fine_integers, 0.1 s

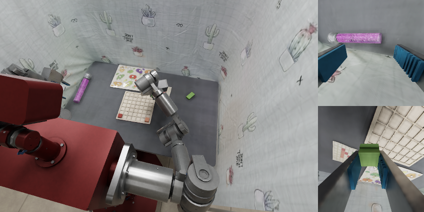R 496 -106 106, 30 14 -94, -43 90 -1, 23. L 374 395 150, 33 1 -94, -94 -3 -33, 74. Camera -36 -268 910, 49 11 -86, 22 -97 0
49613,-10633,10613,-6237,27367,927,2315,37396,39472,14987,-20639,20093,-3431,7400

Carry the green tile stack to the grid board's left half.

49328,-9403,10546,-6160,27338,984,1365,37260,39360,14832,-20662,20111,-3418,7400
